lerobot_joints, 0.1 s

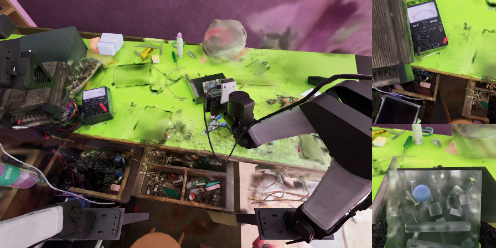R joints 29 114 42 55 12 7, 443 -107 70, 92 26 -29, 26 -96 -4, 83. L joints 13 77 98 -85 7 11, 271 353 304, 47 -1 -88, 0 -100 1, 94. Camera 30 16 544, 50 -1 -87, 0 -100 1
{"right_j1.pos": 29.2, "right_j2.pos": 114.2, "right_j3.pos": 41.5, "right_j4.pos": 55.3, "right_j5.pos": 12.3, "right_j6.pos": 6.8, "right_grip.pos": 89, "left_j1.pos": 12.7, "left_j2.pos": 76.5, "left_j3.pos": 98.3, "left_j4.pos": -84.5, "left_j5.pos": 6.7, "left_j6.pos": 10.7, "left_grip.pos": 100}

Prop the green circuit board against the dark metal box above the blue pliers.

{"right_j1.pos": 28.3, "right_j2.pos": 118.3, "right_j3.pos": 38.7, "right_j4.pos": 65.4, "right_j5.pos": 10.9, "right_j6.pos": 5.3, "right_grip.pos": 78, "left_j1.pos": 12.7, "left_j2.pos": 76.5, "left_j3.pos": 98.3, "left_j4.pos": -84.5, "left_j5.pos": 6.7, "left_j6.pos": 10.7, "left_grip.pos": 100}
